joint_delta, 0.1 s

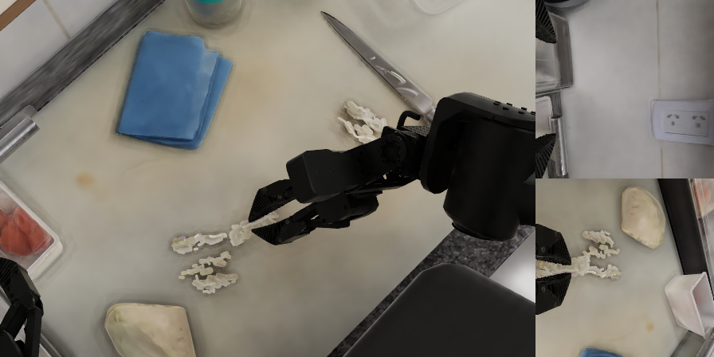R joints 18 -34 19 -141 7 53 41, 301 -69 58, 33 62 -71, 89 -46 1, 11. L joints 20 9 6 -139 9 38 -5, 487 232 195, 96 -13 -24, -13 -99 -1, 95. Camera 170 41 1065, 16 -15 -98, -69 -72 0

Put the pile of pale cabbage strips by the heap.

R529520566474534514451489
